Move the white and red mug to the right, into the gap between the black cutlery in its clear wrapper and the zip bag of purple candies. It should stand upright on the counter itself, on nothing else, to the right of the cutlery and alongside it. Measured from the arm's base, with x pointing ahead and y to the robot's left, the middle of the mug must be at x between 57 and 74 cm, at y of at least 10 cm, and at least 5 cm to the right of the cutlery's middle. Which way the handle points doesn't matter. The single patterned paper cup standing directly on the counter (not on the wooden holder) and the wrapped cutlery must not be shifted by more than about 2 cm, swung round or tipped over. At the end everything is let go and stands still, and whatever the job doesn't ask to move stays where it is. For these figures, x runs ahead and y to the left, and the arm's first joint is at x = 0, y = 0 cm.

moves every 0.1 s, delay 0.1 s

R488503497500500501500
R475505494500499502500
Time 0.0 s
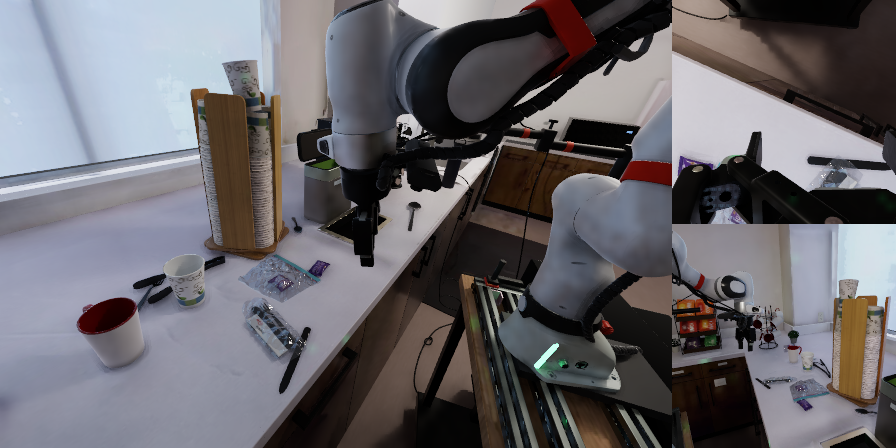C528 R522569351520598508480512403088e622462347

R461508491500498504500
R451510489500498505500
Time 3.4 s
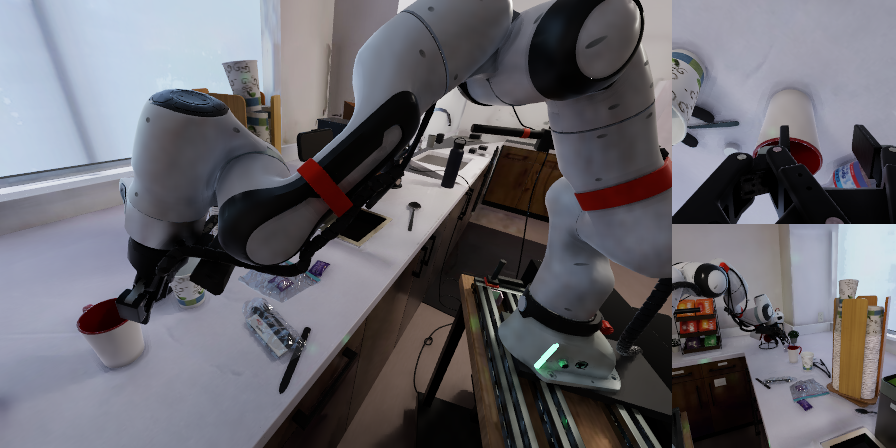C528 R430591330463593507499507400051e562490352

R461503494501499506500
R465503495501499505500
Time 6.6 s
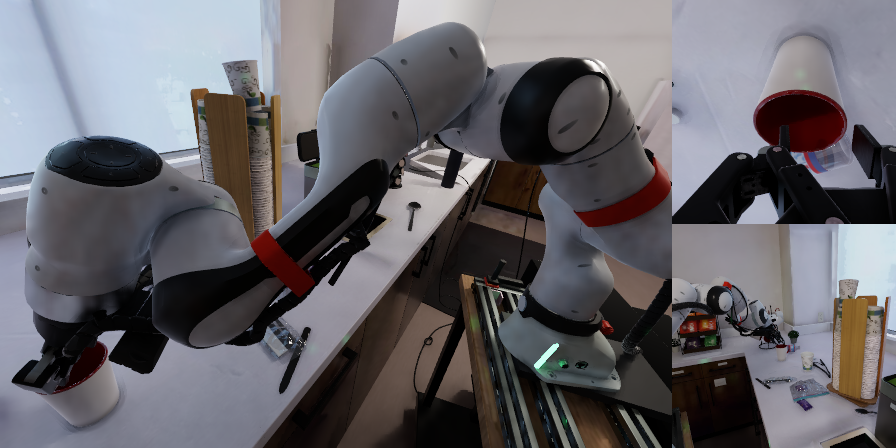C528 R415596308454589508502510401051e552506340

R484523489497502503500
R483521495497502503500
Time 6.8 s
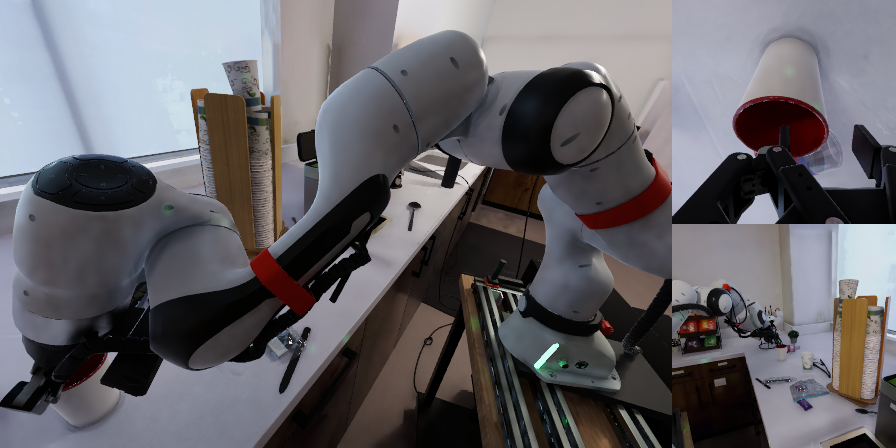C528 R415599305454588508502510401051e551509338

R482521497497502503500
R483518498497502503500
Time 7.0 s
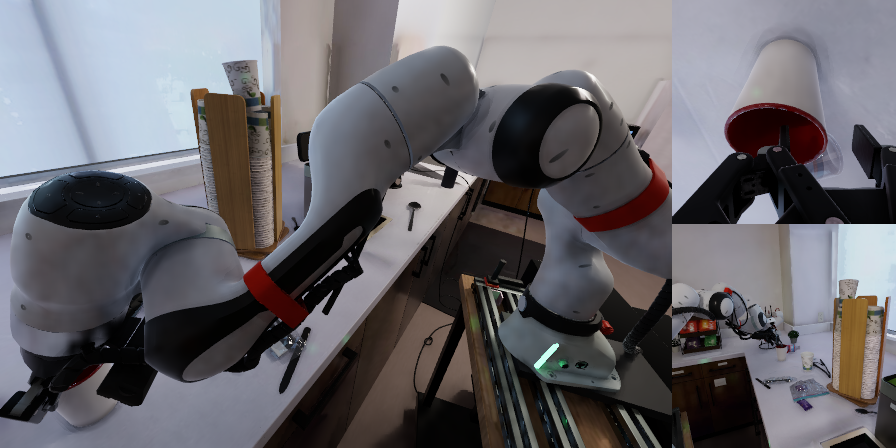C528 R413602304454588508502510401051e550512338

R483515497498502503500
R486511497498501503500
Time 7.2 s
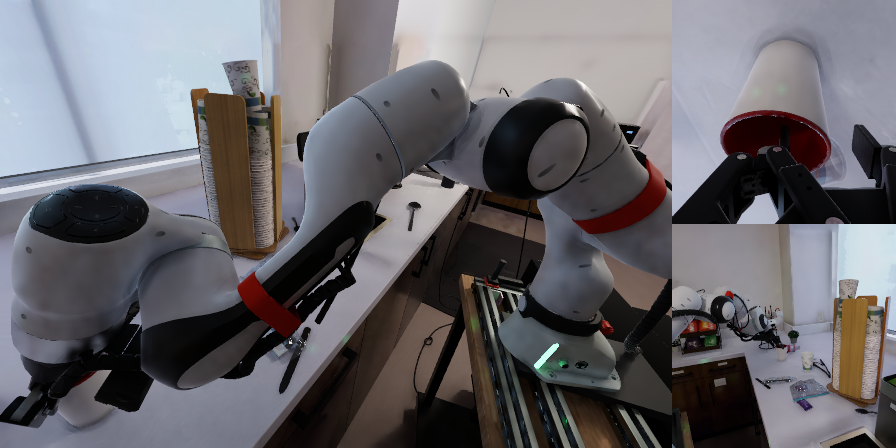C528 R412605305454588508501510401051e549516338

R488509497498501503500
R489508498498501502500
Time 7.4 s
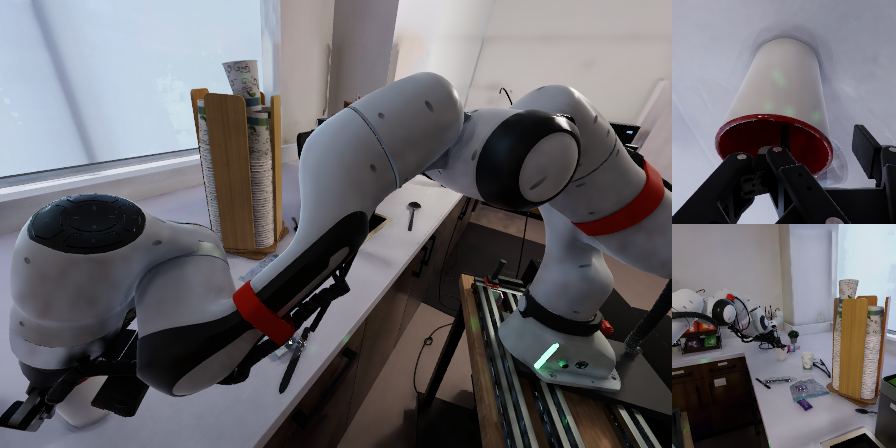C528 R410607305453588508501510400051e548518337

R490507499
R490507499
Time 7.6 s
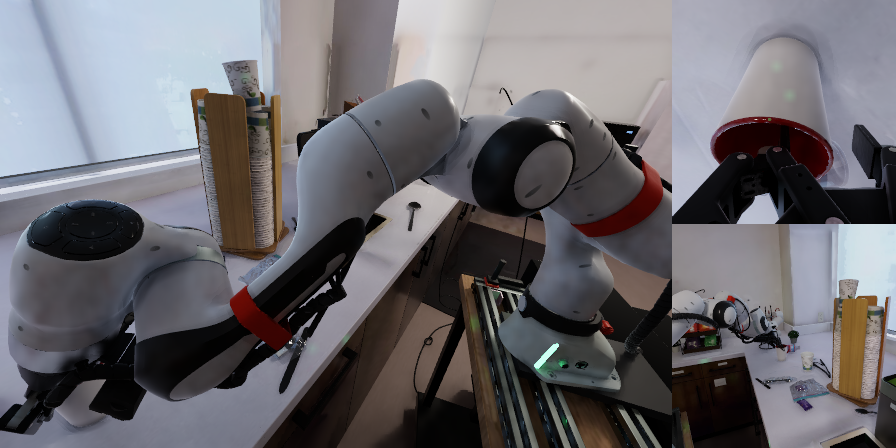C528 R409608304453588508500510400051e547520337

R492507499
R492507499
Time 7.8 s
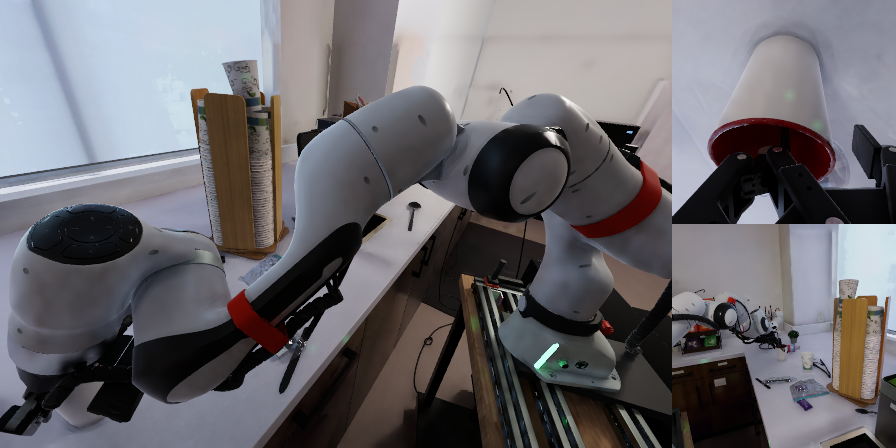C528 R408609305453588508500509400051e547522337

R494505499499500501460
R495503499499500501460
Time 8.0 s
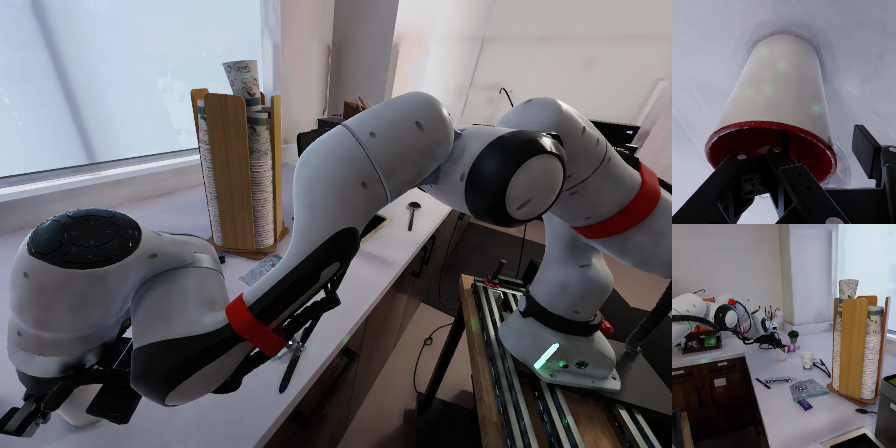C528 R408610305452588508500509400050e546523337

R497501499499500501460
R497500499499500501461
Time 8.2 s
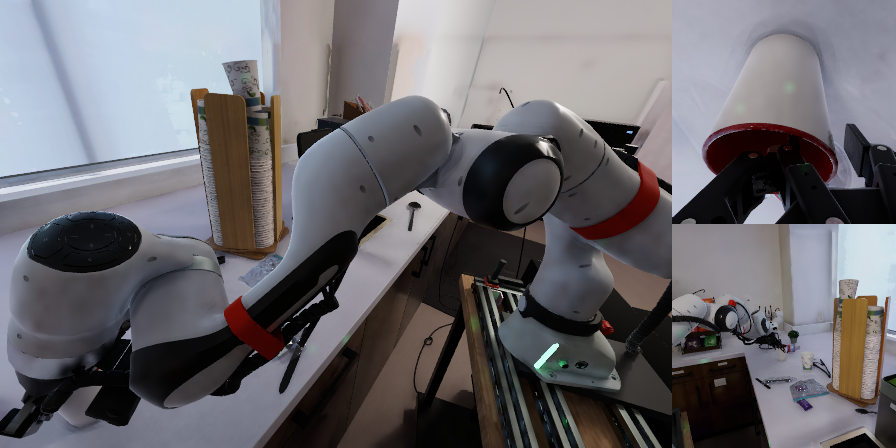C528 R407611304452587508500509400035e546524337

R498500499499500501470
R498500500499500501479
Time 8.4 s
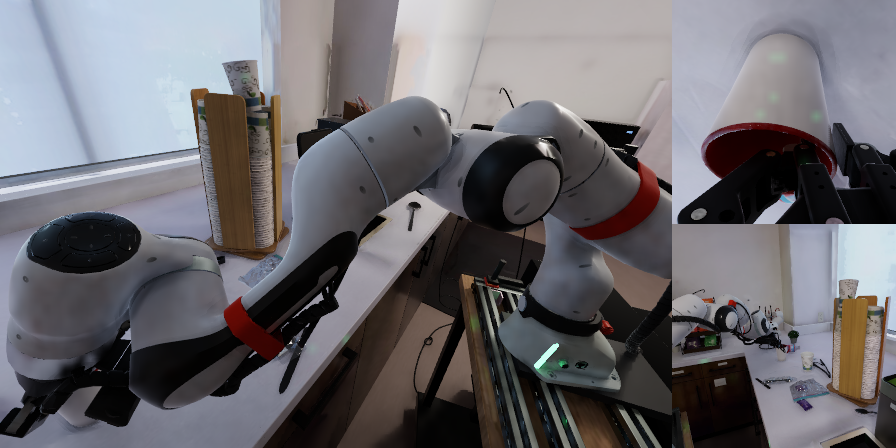C528 R407611304452587508500509400017e546524337

R498501500499500500488
R498501500499500500488
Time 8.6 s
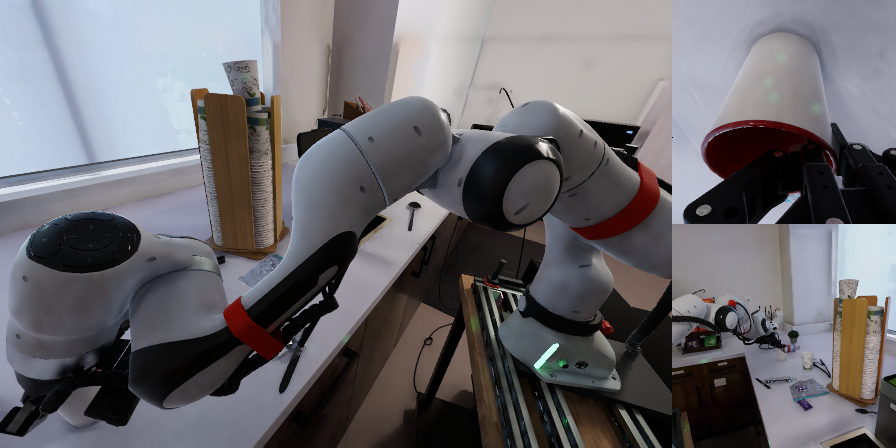C528 R407611304452587508500509400013e546524337

R498501499499500500488
R499501499
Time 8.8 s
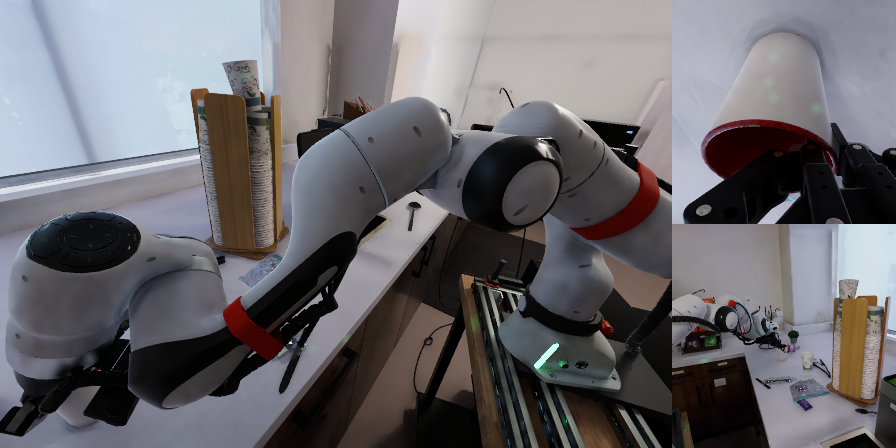C528 R407611304452587508500509400013e546525337

hold
hold
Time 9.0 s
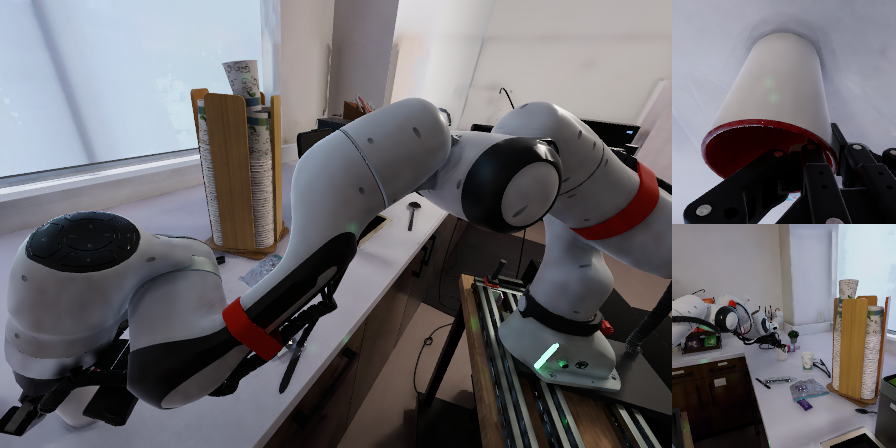C528 R407611304452587508500509400013e546525337

hold
hold
